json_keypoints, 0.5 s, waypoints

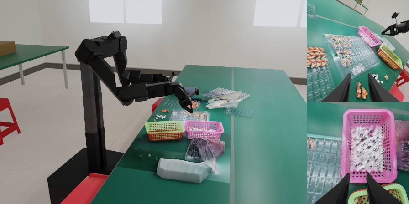R 635 -81 150, 50 13 -86, 26 -97 0, 28. L 404 313 150, 74 -62 -25, -42 -72 55, 29. Camera 989 -1731 815, -32 88 -34, 94 34 0
{"right": {"points": [575.4, -96.4, 252.4, 629.0, -57.3, 149.6, 641.3, -103.7, 149.5]}, "left": {"points": [314.9, 387.8, 180.5, 393.6, 295.5, 163.4, 414.0, 330.8, 136.5]}}

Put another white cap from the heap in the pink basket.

{"right": {"points": [574.3, -103.9, 250.6, 627.8, -65.0, 147.3, 640.6, -113.5, 147.9]}, "left": {"points": [314.7, 387.3, 180.9, 393.2, 294.7, 164.1, 413.9, 330.5, 136.6]}}
